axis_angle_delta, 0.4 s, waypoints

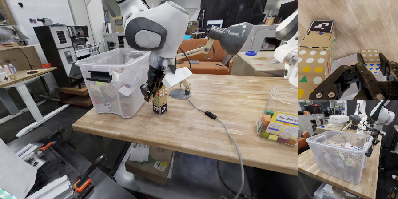R 494 -110 145, 8 37 -92, -99 16 -2, 30. Camera 69 -414 425, 71 51 -49, 56 -83 -5

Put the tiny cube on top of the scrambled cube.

position: 2.9 0.6 12.7; rotation: -0.03 0.50 -0.87 2.3; gripper: 0.0
